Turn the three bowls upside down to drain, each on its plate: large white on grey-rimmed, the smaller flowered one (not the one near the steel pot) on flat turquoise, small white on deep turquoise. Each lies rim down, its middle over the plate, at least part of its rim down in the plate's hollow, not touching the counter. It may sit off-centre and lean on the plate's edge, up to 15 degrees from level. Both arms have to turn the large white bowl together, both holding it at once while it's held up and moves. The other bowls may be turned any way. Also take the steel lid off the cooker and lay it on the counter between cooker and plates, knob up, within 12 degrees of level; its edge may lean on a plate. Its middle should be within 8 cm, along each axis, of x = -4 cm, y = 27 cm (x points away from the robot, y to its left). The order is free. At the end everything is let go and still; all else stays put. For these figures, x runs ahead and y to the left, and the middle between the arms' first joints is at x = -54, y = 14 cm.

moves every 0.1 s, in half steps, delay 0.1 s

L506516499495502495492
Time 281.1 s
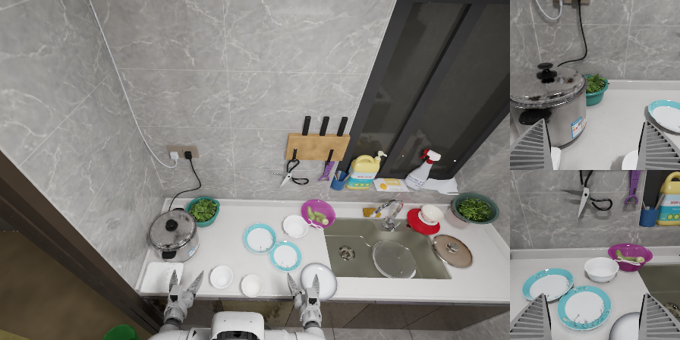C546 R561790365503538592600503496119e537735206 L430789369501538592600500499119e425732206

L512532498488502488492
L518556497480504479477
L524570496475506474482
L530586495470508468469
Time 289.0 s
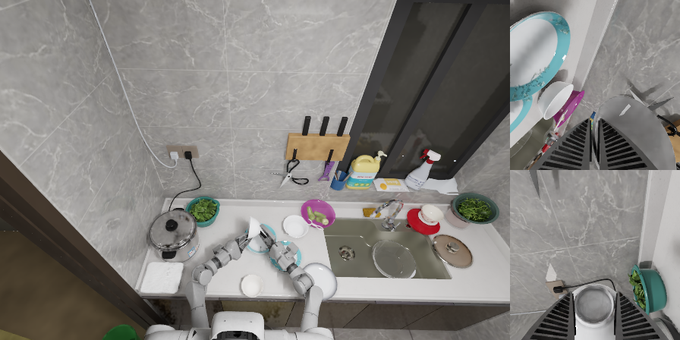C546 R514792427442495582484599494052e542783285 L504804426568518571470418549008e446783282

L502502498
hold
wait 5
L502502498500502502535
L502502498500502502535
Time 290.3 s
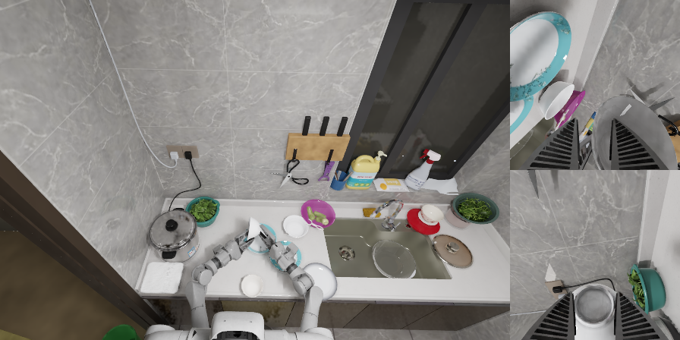C546 R513793427442496581484598494052e541783285 L504804426568518571471418549042e445783282

hold
L475506494
L448512490
L413526478501502504500e410504485
L395532467503504508500e387500480
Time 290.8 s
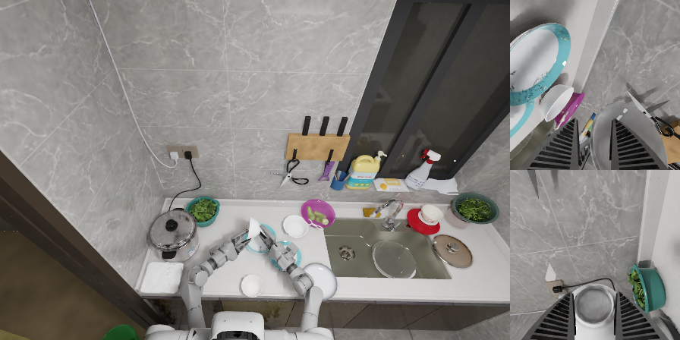C546 R513793427442496581484598494052e542783285 L497804425569517571471418548042e441783281

R501502504503498491490 L416544449509510527500
R501506506503496481490 L463532433515518542500
R500510512505494469490 L490518427520522547500
R496512515505492459490 L496516426520522547500
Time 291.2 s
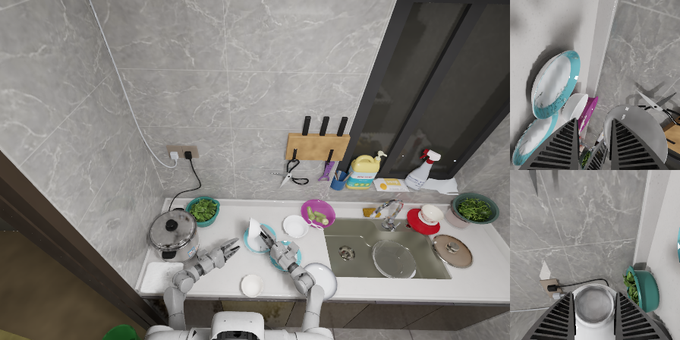C546 R514794427441500581492600494052e543783285 L485811414570526566492410543042e425782275

R499512518508492450490 L498516425520520547500
R499512520510492448490 L498516425520520547500
R504514524509492446490 L500514425520522547500e455480451
R506514523509490446490 L498514425520522547500e449476452
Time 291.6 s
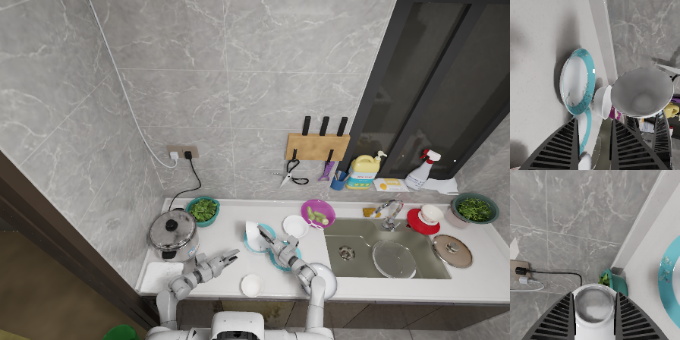C546 R513799430439518577526596499052e549783288 L484814400568540561529408528042e419780267

R506510525509490446490 L493518424520522547500
R504512522509490444490 L497516423520522547500
R502510522509490446490 L499514423520522547500
R504510522509490446490 L499512423520522547500e443458453
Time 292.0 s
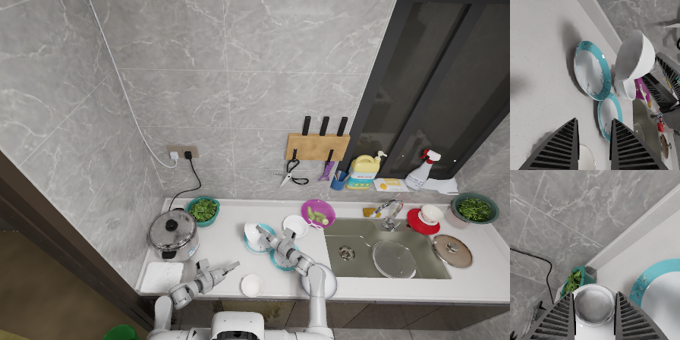C546 R513803433444537574560579506052e555782293 L483817386561554558561422508042e411775257

R504512524509490446490 L499514423518522548500e436452456
R504510524509490446490 L492514428520520547500
R506510525509492446490 L494514430520520545500
R508508525509492444490 L498514429519520543500
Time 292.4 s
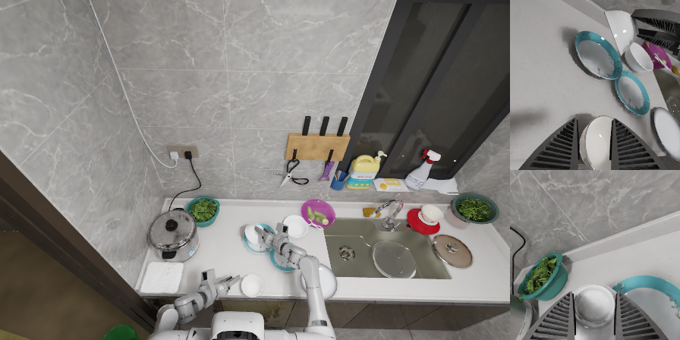C546 R513808436456552573585551515052e559780299 L482821371549565558584448488042e402767249

R508508525509490444490 L512538460516516536500
R509506527509490446490 L525562490511514527500
R509536529509492454490 L517558515506506513500
R509566529508494460490e521490519 L507540531505500505500
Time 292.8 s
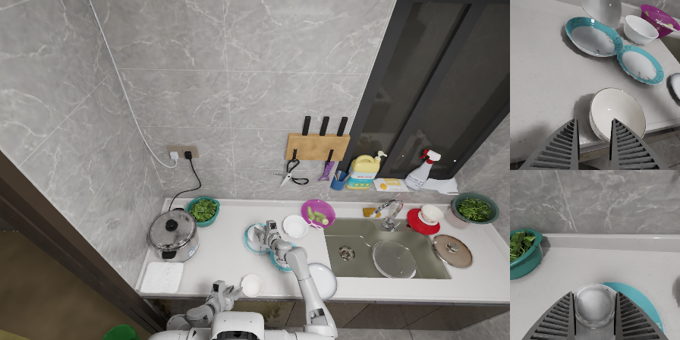C546 R513813440473562573596515523052e561778306 L486830364540570559591469474042e396764249

R512584526505498479490e521496503 L504518522
R518582525503502493490 L498502514
R511566516 L499498508
R505546507 L499498506
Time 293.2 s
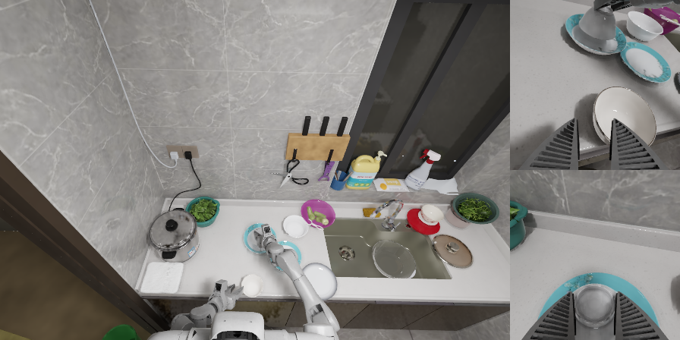C546 R514829443479564574597503525052e563778307 L487834366539570560592471473042e397765253

R505530505 L499498506
R505528503 L499496506
R505524503 L499498504
R504522501
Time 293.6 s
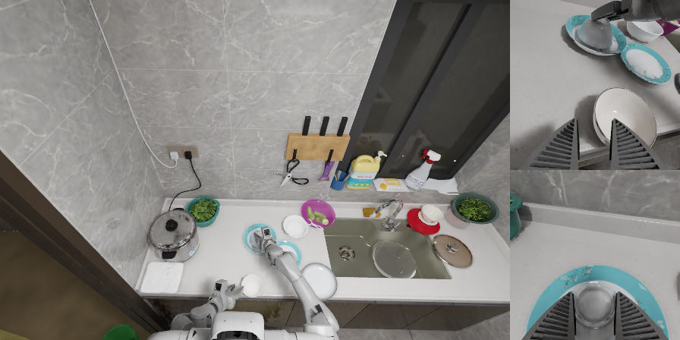C546 R514835444479564574597503525052e563778306 L487834367539570560592471473042e397765253

R504512501
R502506502
R504504501
R504504501
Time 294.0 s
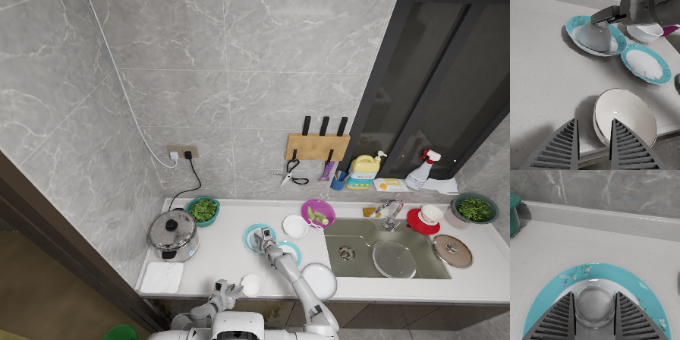C546 R514837444479564574597503525052e563778306 L486834367539570560592471473042e397765253

R504504499
R504504499
R502504500
R502504500
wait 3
R502502500500500498528 L510514512
R502502500500500498528 L520528525
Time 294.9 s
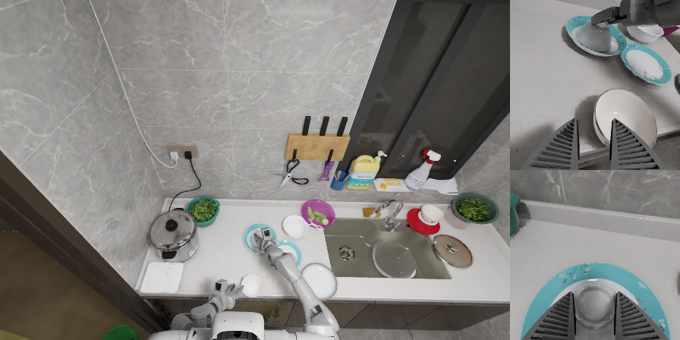C546 R515837444480564574597502525052e563778306 L487834367539570560592471473042e397766254

R502502500500500500526 L526534534
R500498502502500500506 L527534538
R501470494 L524532536500500498488
R503446483 L522528535500500498488
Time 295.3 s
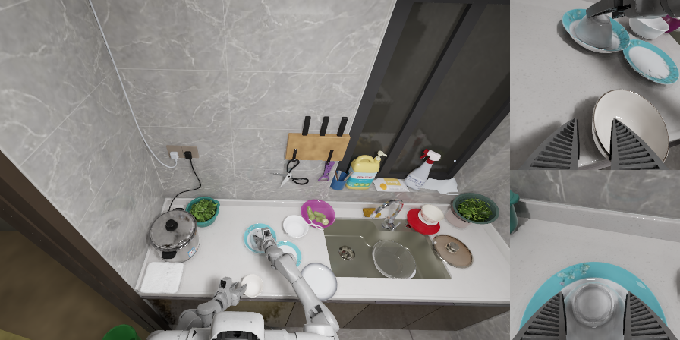C546 R515837444480564574597501525078e564778305 L491842373539570560592471473039e401771260

R508432472499502516500 L517522528500500500489
R509432466495504531500 L514518522
R508450462493506544500 L508510511502500500472
R506466463492508552500 L505502503502500498475
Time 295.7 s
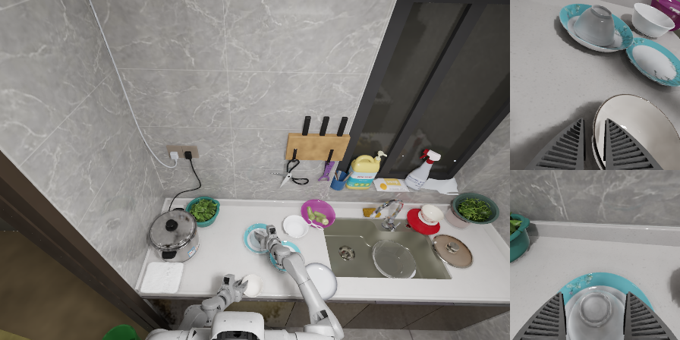C546 R517823440472561574596517522078e566779301 L494846378539570560592471474017e403773265

R508474464493510554500 L504500497500500498492
R507472466493510554500 L502502498498500500492
R505470469493508556500 L502502498498500500492
R507470468493510556500 L503502495
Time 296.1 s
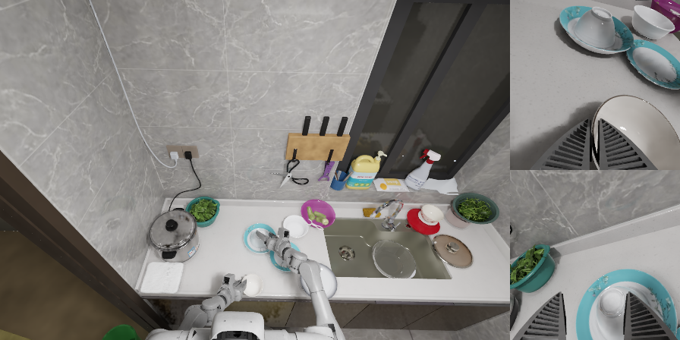C546 R518816433455551574584552515078e568780292 L494846379539569560592471474008e404774265

R511474470493510554500e473510462 L503472495
R509474468491510556500e470510464 L501442496
R502474465491508556500 L506412511496496488492
R509474468491510554500 L510400523492494479492
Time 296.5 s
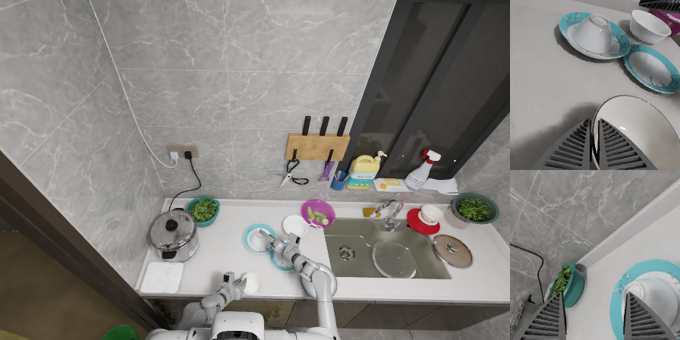C546 R520808428443534575558581507078e564782285 L494839379540570560592469475008e405774265

R511474468491510554505 L516420546488488465492
R509472468491508556505 L520448561484484454492e556526517
R509472470493508556500 L517466566482480450492
R511472470493510554500 L521466565479482449492
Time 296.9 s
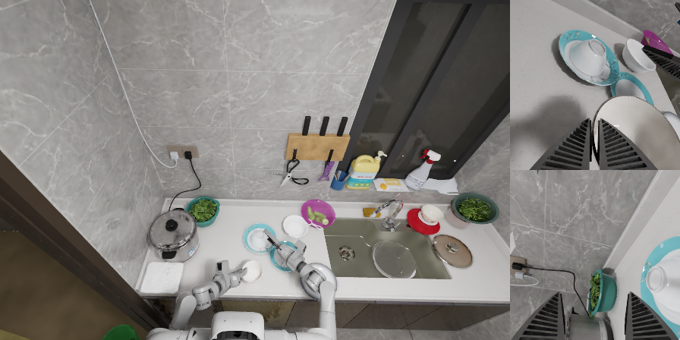C546 R522801423438514577523597500082e560783280 L496826388551564558582445488008e413778266

R512476474492510548500 L521464567479482449492
R510480476493508542500 L520464570482482450492e528512544
R507486483497504529500 L521464567481482448492e517508544
R506492489497504521500 L508468574480478451492
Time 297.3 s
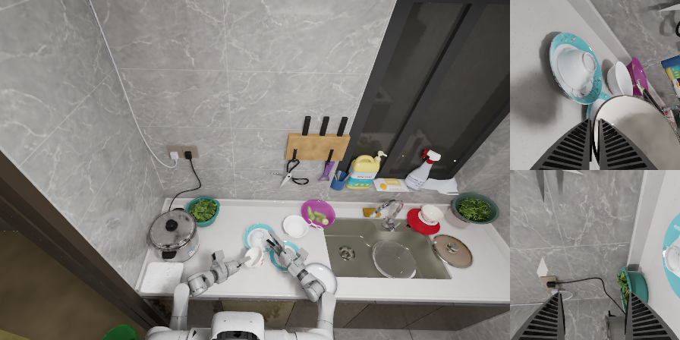C546 R524795418440499580491600495082e555783276 L500819400565551557557418507008e421781273

R505494495498502511500 L510466573480478451492
R504500497 L516462572481480448492
R504500499 L516464570481480448492
R504498499 L516464570481480448492
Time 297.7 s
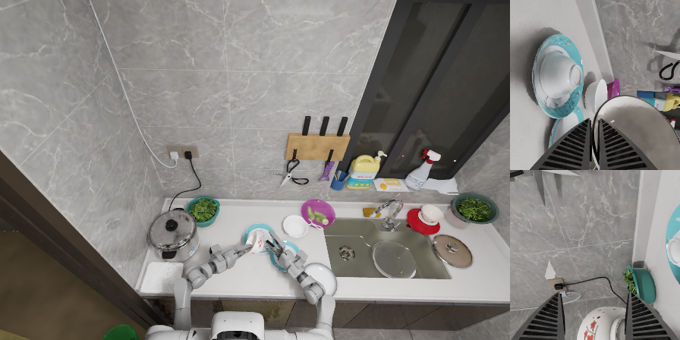C546 R524795417441496581485599494082e553783276 L502813414572535560523406526008e427783281

R504498499 L514468562483484456492e518500536
R504498499 L512470557486486462492e510498533
R504498499 L505482540489490473492
L505486528493492481492
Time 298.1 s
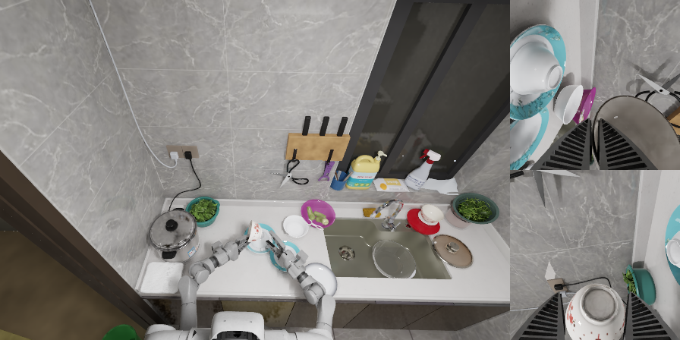C546 R525795417441496581485599494082e553783276 L504807425573521565493408538008e431783287

L503488516496496490492
L503490508e492500503
L501496504e490500502
hold
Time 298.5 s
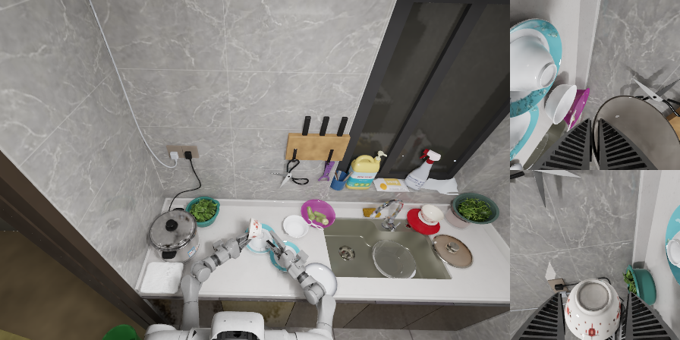C546 R525795417441496581485599494082e553783276 L505806427573518566486409540008e432783288

hold
hold
hold
hold
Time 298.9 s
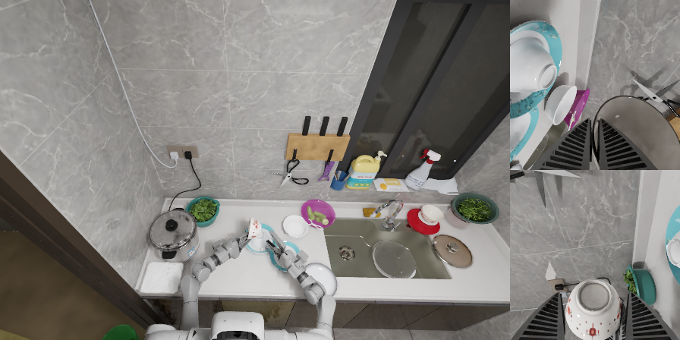C546 R525795417441496581485599494082e553783276 L504806428572518567486409540008e432783288

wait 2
R485498517
R469496534500500502500
R455494548
R456494552498502502500
R464492538
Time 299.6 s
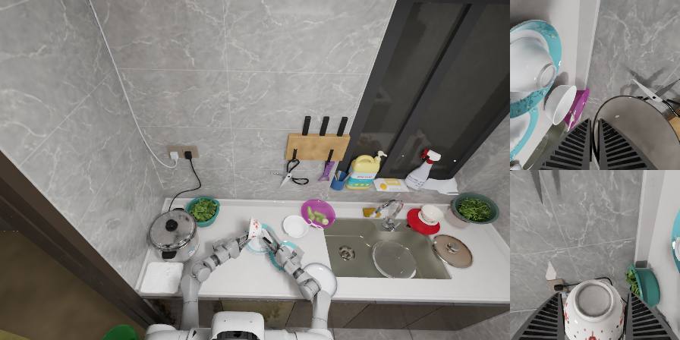C546 R519794423441495581484598494082e550783279 L504806428572518567486409540008e432783288

R471494523
R476498512
R477496510
R485496507500500500460
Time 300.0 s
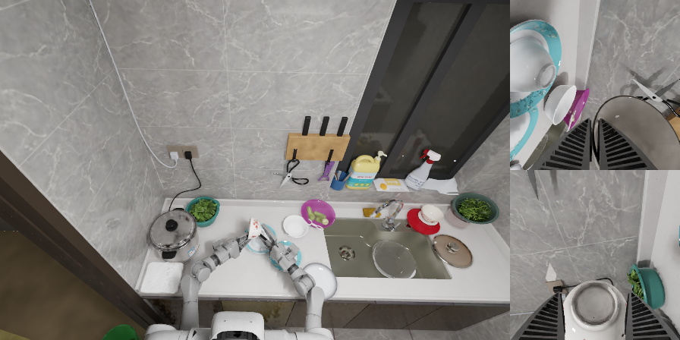C546 R514793426442495581483598493082e547783282 L504806428573518567486409540008e432783288

R493498505500500500460
R495498505500500500460
R494498503500500500460
R494498503500500500460
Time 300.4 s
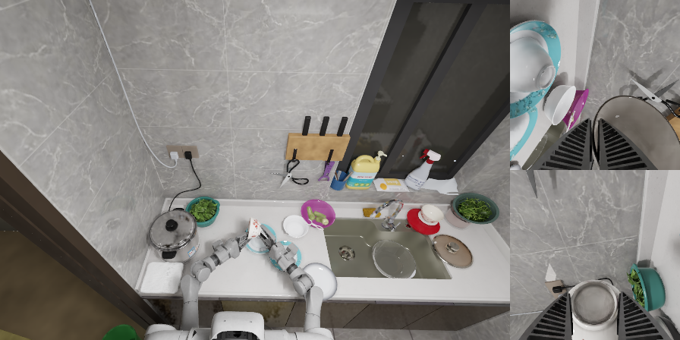C546 R513793427442496581483598493061e546783282 L504805428572518567486409540008e432783288

R494498503500500500460
R494498503
R494498503
R494498503
R494498503
R494498503
R494498503
R494498503
R494498503
R494498503 L502500498500500500535
R494498503 L502500498500500500535
R494496503 L502500498500500500528
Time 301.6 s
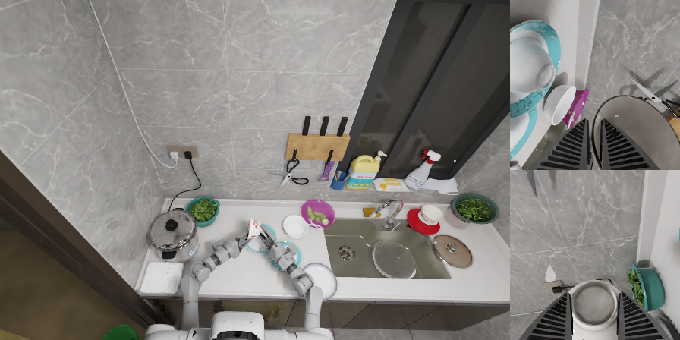C546 R513793427442496581483598493060e546783282 L504805428572518567486409540026e432783288

R496496503 L500502498500500500506
hold
hold
hold
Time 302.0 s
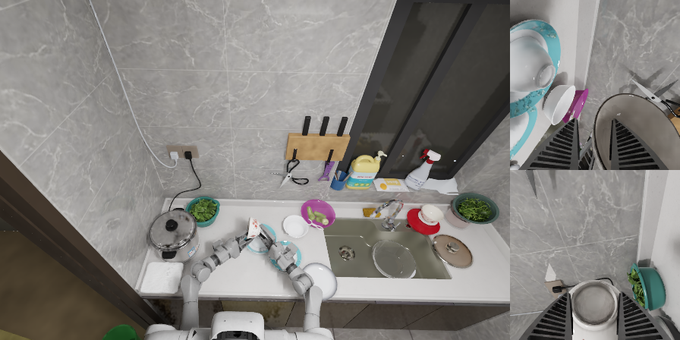C546 R513793427442496581483598493060e546783282 L504805428572517567485409540042e431783288

L473504496
L444508495
L405514491501500506500
L385512489502500510500
R506504499501498492490 L392494486505500528500
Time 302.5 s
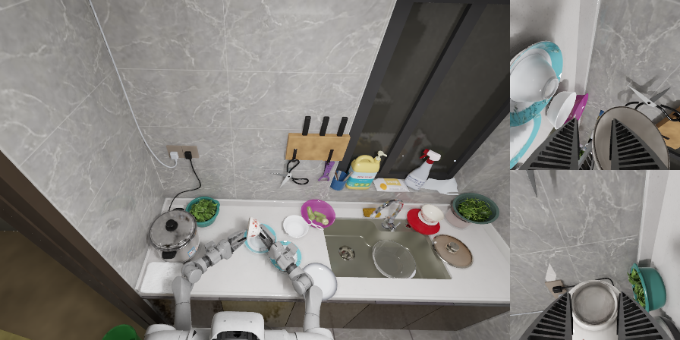C546 R513793427442496581483598493060e546783282 L491806427572518567487409539042e425782287

R513508496501498482490 L410480481508500545500
R523512494501498467490 L418462481511498555506
R533516490501498459490 L418466483512496557506
R545520490500498451490 L420464483511496555507e444482471
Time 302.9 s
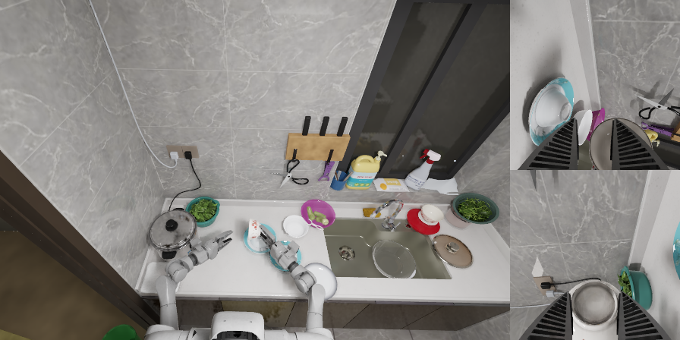C546 R514794426441505580499600494060e549783282 L473802423563536569516407533045e416781282

R547522488501496447490 L420462483511496555500e431474475
R547520488501496445490 L418466481512496557505
R544522487501496445490 L420464483512496557500
R544522485501494445490 L420460483512496557505e429462489
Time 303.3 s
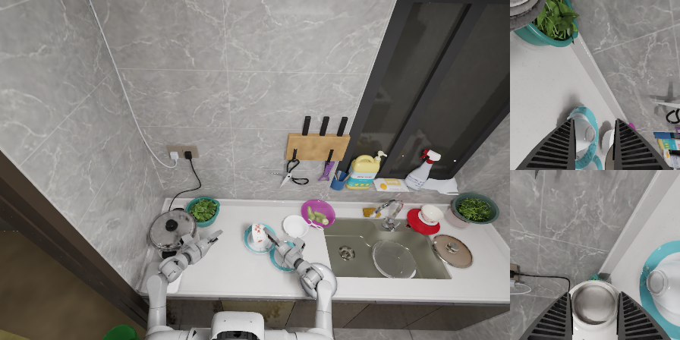C546 R523799425445526579536593494060e557783280 L457795419545551573550418527052e405776278

R540522483501494445490 L422458483513498555500e419452489
R538522484501494445490 L418464483512498557505
R538520486501494445490 L415464486512496557500
R538522486501494445490 L402466494512498557506e430440493
